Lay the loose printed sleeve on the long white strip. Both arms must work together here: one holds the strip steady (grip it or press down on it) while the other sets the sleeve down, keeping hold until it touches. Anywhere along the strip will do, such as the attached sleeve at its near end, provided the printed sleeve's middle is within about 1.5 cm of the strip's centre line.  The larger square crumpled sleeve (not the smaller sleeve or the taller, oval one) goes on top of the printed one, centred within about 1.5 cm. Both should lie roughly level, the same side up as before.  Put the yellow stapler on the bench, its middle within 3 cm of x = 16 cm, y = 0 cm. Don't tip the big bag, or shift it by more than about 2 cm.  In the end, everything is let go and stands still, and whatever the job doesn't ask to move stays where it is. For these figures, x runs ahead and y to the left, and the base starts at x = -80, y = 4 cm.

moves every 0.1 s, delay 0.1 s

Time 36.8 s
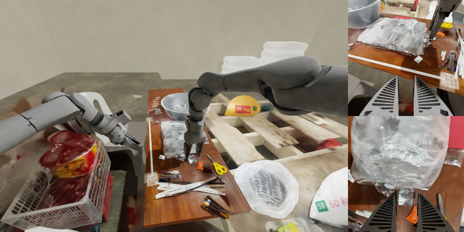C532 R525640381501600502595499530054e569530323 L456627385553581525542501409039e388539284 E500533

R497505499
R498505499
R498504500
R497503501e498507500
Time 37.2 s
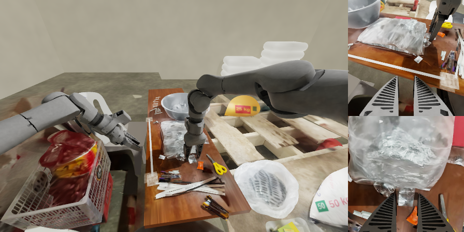C532 R525642380501600501595499531054e568532323 L456627385553581525542501409039e388539284 E500533

R497502502
R501503500
R501502500
R500502500500500500495
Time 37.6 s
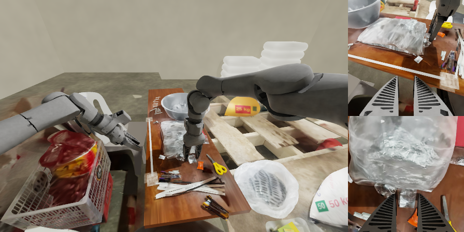C532 R524642380500600501595499531054e568534323 L456627385553581525542501409039e388539284 E500533

R500501500500500500495
R501501500500500500495
R500500501500500500495
R500500500500500500495
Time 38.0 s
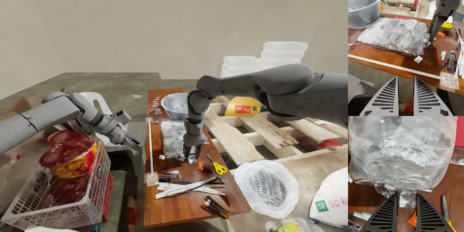C532 R524642380500600501595499531047e568534323 L456627385553581525542501409039e388539284 E500533

R500501500500500500495
R500501500500500500495
R500501500500500500495
R500501500500500500495
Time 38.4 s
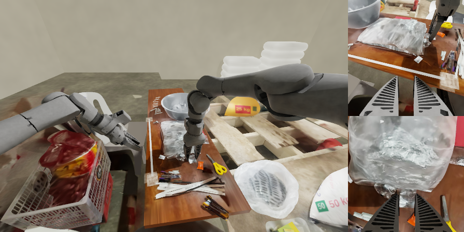C532 R524642381500600501595499531039e568534323 L456627385553581525542501409039e388539284 E500533

R500501500500500500495
hold
hold
hold
R500500500500500500507
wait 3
R500497500
R500493500
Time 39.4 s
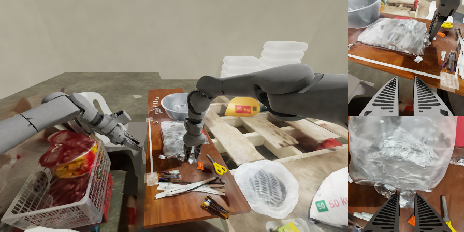C532 R525642380500600501595499531037e568533323 L456627385553581525542501409039e388539284 E500533

R494477498500493500500
R488463496500485500500
R481470494500481500500
R477484490500481500500
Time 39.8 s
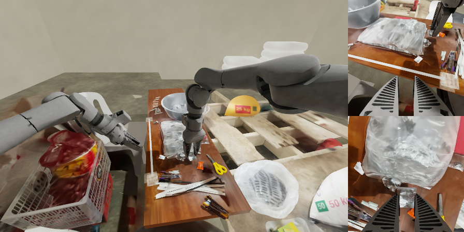C532 R522634379501600501590499544037e566529324 L456627385553581525542501409039e388539284 E500533

R474493487500481500500
R473496486500481500500
R472498485499481500500
R472498484499481500500e482486500
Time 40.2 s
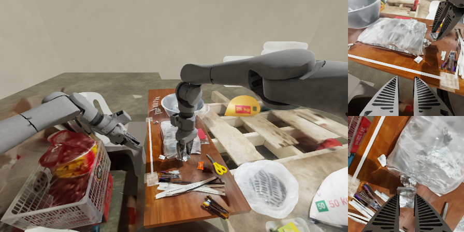C532 R513631375501600502575498566037e560527324 L456627385553581525542501409039e388539284 E500533

R472500482499481500500e484482500
R471494491501480500500
R471495490501481501500
R471497487500481501500
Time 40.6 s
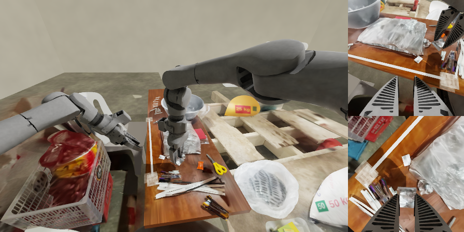C532 R503631368502600501554499584037e554522323 L456627385553581525542501409039e388539284 E500533

R471497487500481501500e482483497
R472498487500481500500e481482496
R471495491502480500500
R471496488501480500500
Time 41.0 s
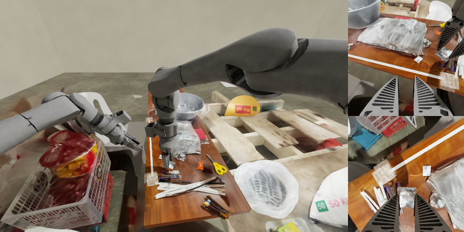C532 R493631363501600500529499596037e548518322 L456627385553581525542501409039e388539284 E500533

R473497487500481500500
R472498488500481500500
R473498488500481500500
R473498487500480500500
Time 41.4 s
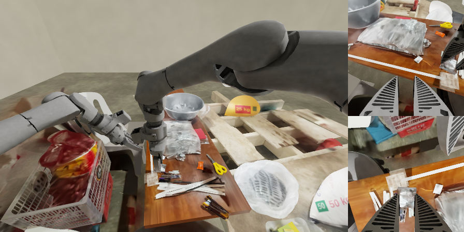C532 R482631357501600501503499600037e541515320 L456627385553581525542501409039e388539284 E500533

R476503489501482500500e491507498
R480507490500485501500e494513499
R489509488498493501500
R495511495
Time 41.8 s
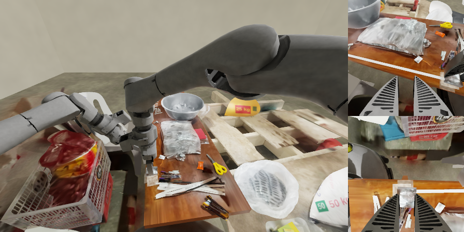C532 R474632354501600502480499598037e537517319 L456627385553581525542501409039e388539284 E500533

R497513498
R498513499
R498511500e501518501
R498509500e502519501
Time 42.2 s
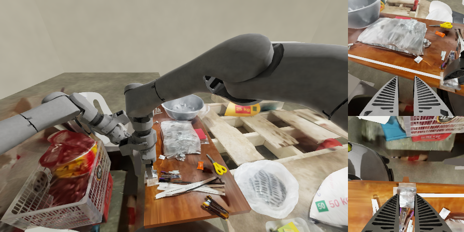C532 R473636353501600502479498598037e537520319 L456627385553581525542501409039e388539284 E500533

R501509496
R500507498
R499505500
R499505500
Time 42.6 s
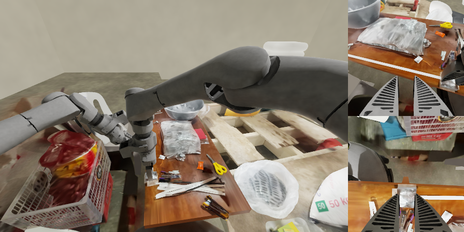C532 R473639353501600501479499598037e537525319 L456627385553581525542501409039e388539284 E500533

R499506500
R499504501e501512500
R499502501e501510500
R501503496
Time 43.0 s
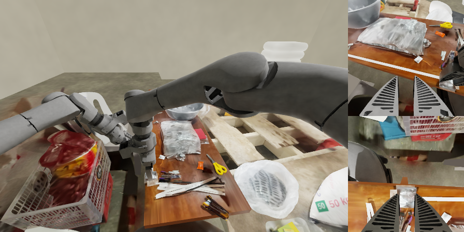C532 R472640354501600502479498598037e537527319 L456627385553581525542501409039e388539284 E500533

R501501498
hold
hold
hold
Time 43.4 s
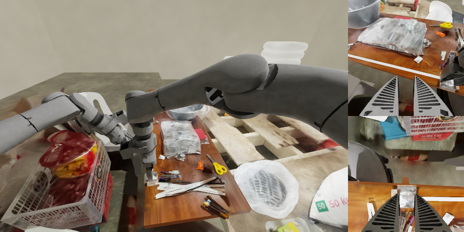C532 R473641353501600501479499598037e538528319 L456627385553581525542501409039e388539284 E500533

hold
R499500500500500500514
R499500500500500500511
R499500500500500500506
hold
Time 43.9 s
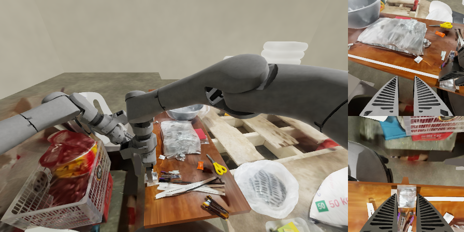C532 R473641353501600501479499598047e538528319 L456627385553581525542501409039e388539284 E500533

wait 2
R500494499
R500487500
R505473499500501500500
R510462497500503500500
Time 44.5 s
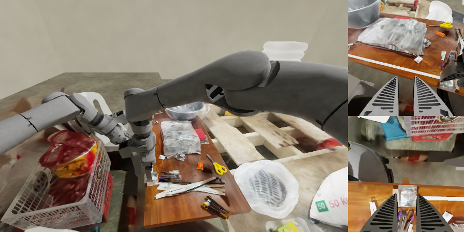C532 R473637352501600501479499598047e539526319 L456627385553581525542501409039e388539284 E500533

R522475495501508501500
R532492492502511502500e539500511
R536500490501511501500
R536504486499511501500
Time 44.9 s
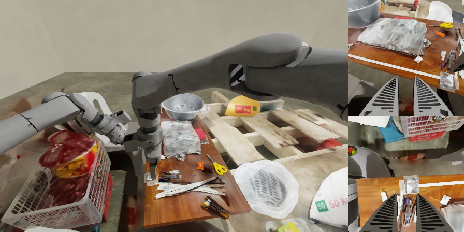C532 R480628348498600503490497599047e549521322 L456627385553581525542501409039e388539284 E500533

R536505484499512502500
R536506485500512501500e539509502
R537507484500512501500e539501500
R534502490501512502500
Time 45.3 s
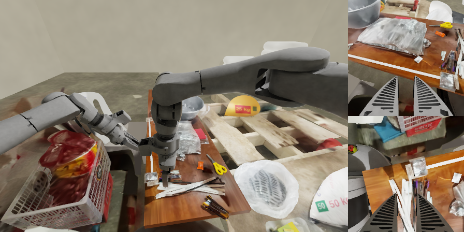C532 R494630341497600502507498600047e564526324 L456627385553581525542501409039e388539284 E500533

R532501492501511502500
R532502490501511502506
R532501489501512503506e542479490
R530501490501512503500e540477488
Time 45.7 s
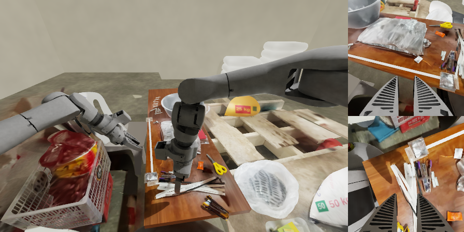C532 R508631335495600503522498598051e580525322 L456627385553581525542501409039e388539284 E500533

R527496493503512503500
R530498490502512502500
R530500489501511502500
R530500488501512503500
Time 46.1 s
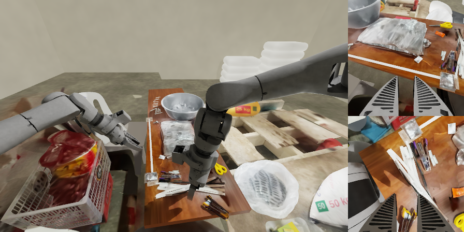C532 R520631330493600506537497593052e596520316 L456627385553581525542501409039e388539284 E500533

R530501487501512503500
R527500488501511503500
R517500493501508502500
R514500495500507501500
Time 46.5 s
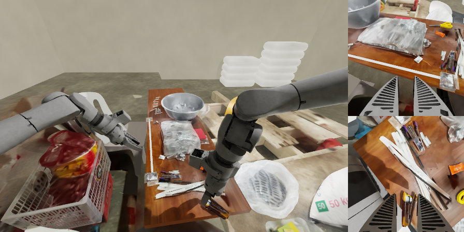C532 R532632324491599508550498586052e611521306 L456627385553581525542501409039e388539284 E500533

R514500494500506501500
R514500494500506501500
R511500496501505501500
R509500497501504501500
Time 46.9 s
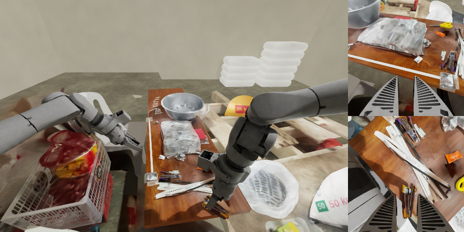C532 R537632322490599509557498582052e617522301 L456627385553581525542501409039e388539284 E500533

R507500498500503501500
R506500500501503501500
R506501500
R506501500501502501500
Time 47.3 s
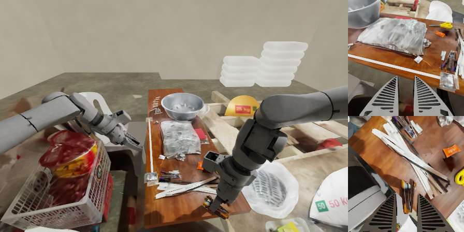C532 R540632320490599509560499580052e620523296 L456627385553581525542501409039e388539284 E500533

R506501500501503500500e505495494
R505500499e503493495
R501497504
R500499502
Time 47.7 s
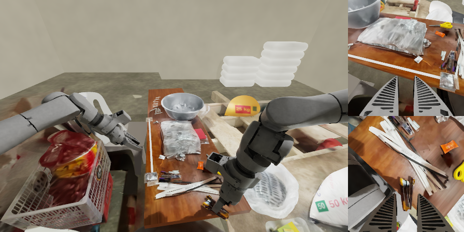C532 R542632319490599510562498578052e622522294 L456627385553581525542501409039e388539284 E500533

hold
hold
R501507500500499501495
R502513500500498501495
R503511497
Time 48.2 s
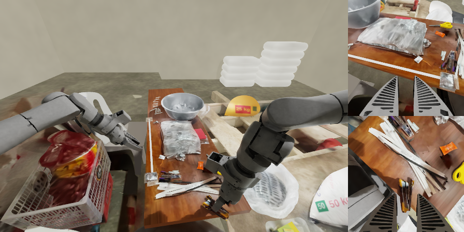C532 R542633320489599511561498579049e622522294 L456627385553581525542501409039e388539284 E500533

R503511497
R502511498
R501510498
R500508499
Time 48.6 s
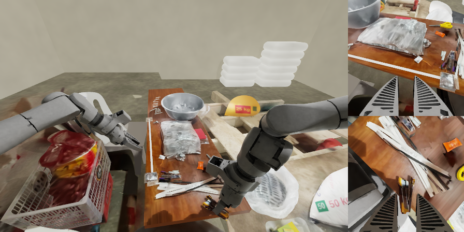C532 R543637320489599510561498580047e622525293 L456627385553581525542501409039e388539284 E500533

R500508500
R499508500
R500506499
R500506499
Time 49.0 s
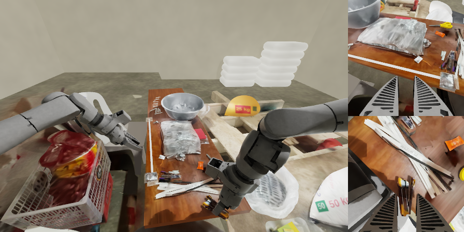C532 R543639320489599510561499579047e622526293 L456627385553581525542501409039e388539284 E500533

R500506500
R500505499500500500495
R500503499500500500495
R500502500500500500490
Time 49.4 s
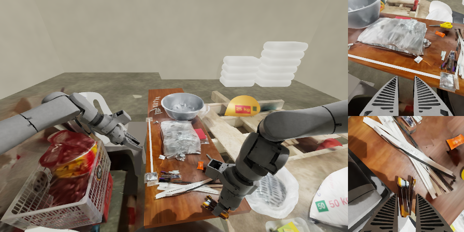C532 R543641319489599510561499579043e622526293 L456627385553581525542501409039e388539284 E500533

R500502500500500500490
R500502500500500500490
R500501500500500500490
R500501500500500500490
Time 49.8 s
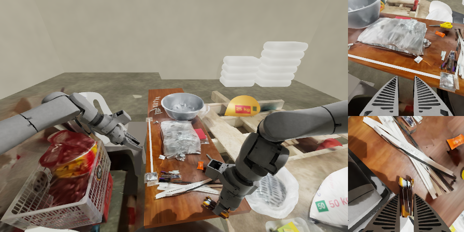C532 R543641319489599510561499579032e622527294 L456627385553581525542501409039e388539284 E500533

R500501500500500500495
R500501500500500500495
R500501500500500500495
R500501500500500500505
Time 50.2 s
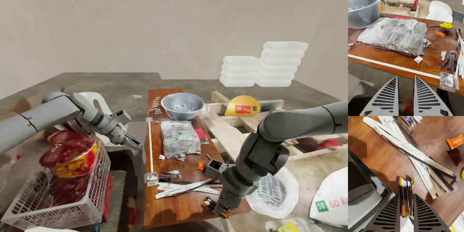C532 R543641319489599510561499579031e622526294 L456627385553581525542501409039e388539284 E500533

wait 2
R499480502
R497459504
R490464519501496500500
R483481531501493500500
R484492527500493500500
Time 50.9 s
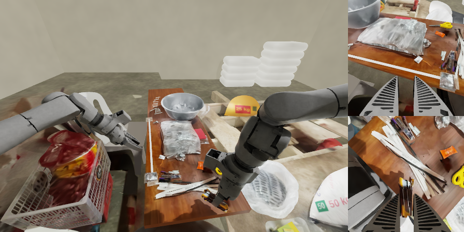C532 R539630323488599509559500581031e620520297 L456627385553581525542501409039e388539284 E500533

R484496527501493499500
R482499527500493499500
R479500529500492500500e475504524
R487501517500495500500e484504515
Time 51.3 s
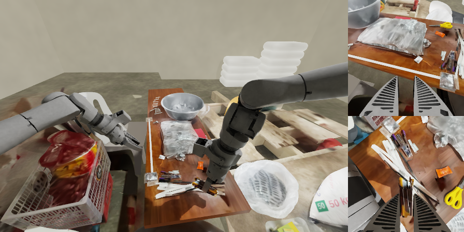C532 R531628335487599509550499586031e611518306 L456627385553581525542501409039e388539284 E500533

R489503515499495499500
R484501524499493499500
R479500529500493500500
R487501516500496500500
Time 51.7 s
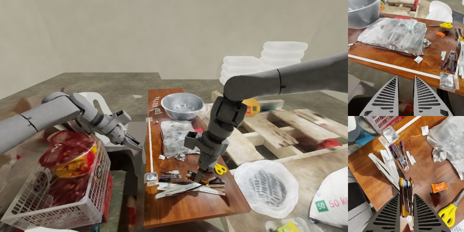C532 R525629345486599508543499590031e603519312 L456627385553581525542501409039e388539284 E500533

R487500516499496499500
R482499525499493499500e473494515
R478499530500493500500e469492515
R485498520501496500500
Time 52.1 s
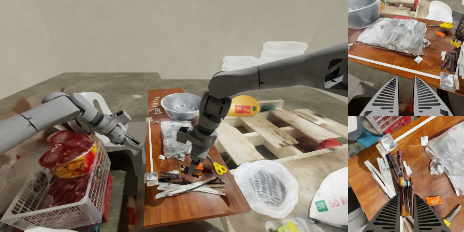C532 R519629353487599505535500594031e593519318 L456627385553581525542501409039e388539284 E500533

R484497521501495500500
R483499525500494500500
R481499524500495500500
R484500518500495500500
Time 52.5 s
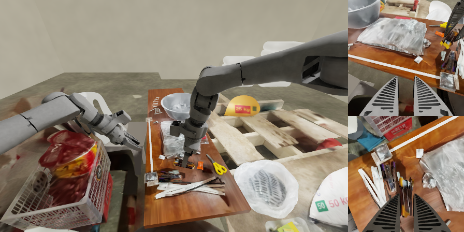C532 R512628363486599505528499596031e585518321 L456627385553581525542501409039e388539284 E500533

R489506513500496500500
R493510508
R494511504e492502502
R495509504500499501500e493501502
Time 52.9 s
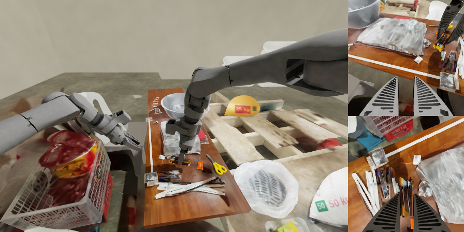C532 R509631368487599505524498597031e579519322 L456627385553581525542501409039e388539284 E500533

R494505503
R496503504
R498505503500499500500
R498505503
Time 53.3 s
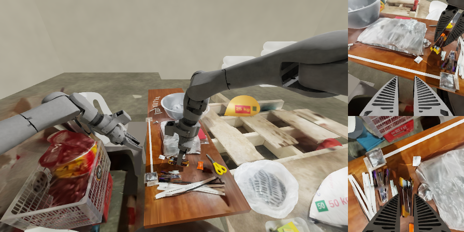C532 R507634369486599505523499597031e577520323 L456627385553581525542501409039e388539284 E500533

R497505503
R497505502
R498503501
hold
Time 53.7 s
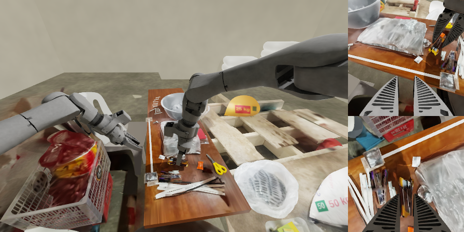C532 R506635370486599505523499597031e576521323 L456627385553581525542501409039e388539284 E500533

hold
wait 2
R501505500
R501508499
R501508499
